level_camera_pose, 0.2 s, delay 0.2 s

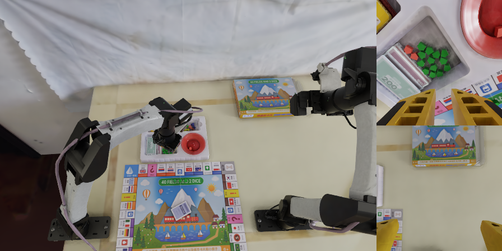R 369 554 399, -2 88 47, 100 1 4, 94. L -75 806 388, -3 100 1, 86 3 -51, 16. Camera 874, 0 86 51, 100 0 0
R592639350498588547600501504094 L481701347497600501586503449016

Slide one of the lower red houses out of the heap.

L476702361498600499600502504002
